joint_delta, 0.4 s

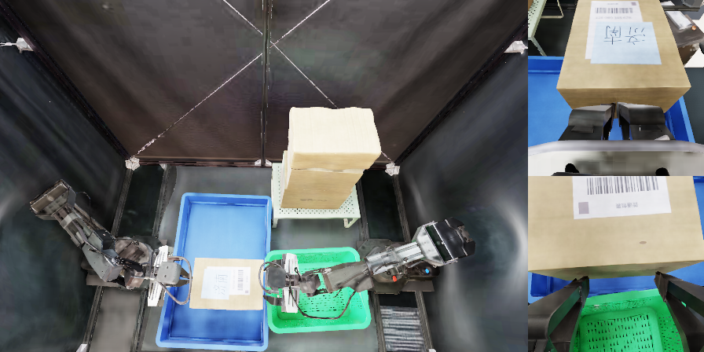R joints 18 -8 16 -22 40 30, -91 -14 251, 2 71 -71, 100 -3 0, 64. L joints -38 -43 38 30 60 -46, -85 210 273, -4 -71 -70, -100 3 3, 0. Camera -166 8 1139, 44 -1 -90, 1 -100 2

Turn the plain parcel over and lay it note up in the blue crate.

R543599429422492602500 L327544536594560310500
